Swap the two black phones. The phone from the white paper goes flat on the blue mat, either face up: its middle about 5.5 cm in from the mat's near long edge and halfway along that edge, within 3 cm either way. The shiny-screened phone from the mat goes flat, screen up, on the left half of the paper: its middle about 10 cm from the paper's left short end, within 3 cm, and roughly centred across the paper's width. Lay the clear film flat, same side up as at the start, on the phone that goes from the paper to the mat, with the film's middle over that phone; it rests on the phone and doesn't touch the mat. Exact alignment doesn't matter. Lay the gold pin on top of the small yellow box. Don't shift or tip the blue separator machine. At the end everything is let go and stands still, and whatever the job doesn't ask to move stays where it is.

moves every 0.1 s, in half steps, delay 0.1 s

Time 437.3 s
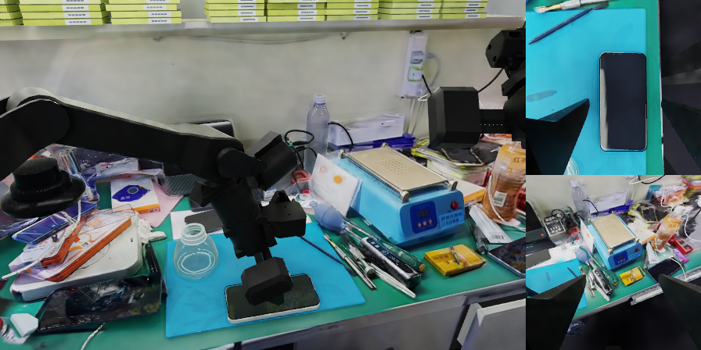C528 R572542354510564576599498488086 L507602358533594507521500402086

hold
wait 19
L494494507502496499500
L472472528503486497500
L439442553505472492500
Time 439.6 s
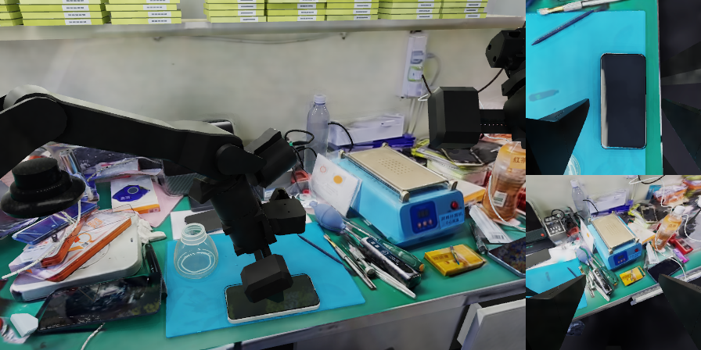C528 R572542354510564576599498488086 L506600360534594508523500403086

L406414574510458488500
L377396581513448484500
L352384577516440481500
L330380564518434480500
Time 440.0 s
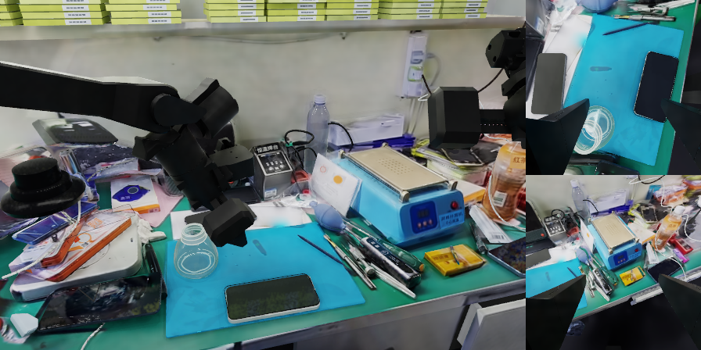C528 R572542354510564576599498488086 L487583374537589526550504414086

L316382546520432480500
L311386527522432479500
L317398503523434481500
L332412485521438481500
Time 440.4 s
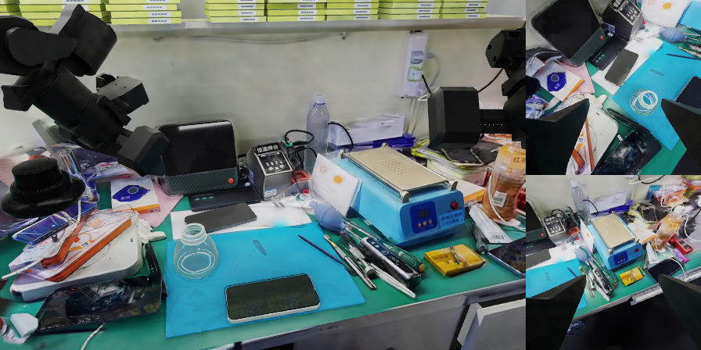C528 R572542354510564576599498488086 L450559382530578555585505447086

L356430471520446484500
L383446467517456487500
L415462468514466491500
L449478479509480495500
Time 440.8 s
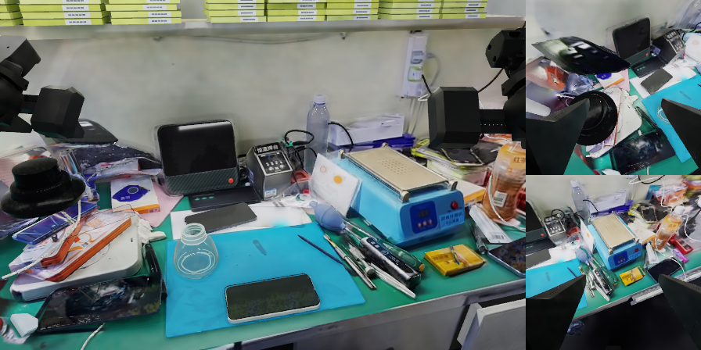C528 R572542354510564576599498488086 L421544377513566574599500483086

L479492491503492497500
L496498500
hold
hold
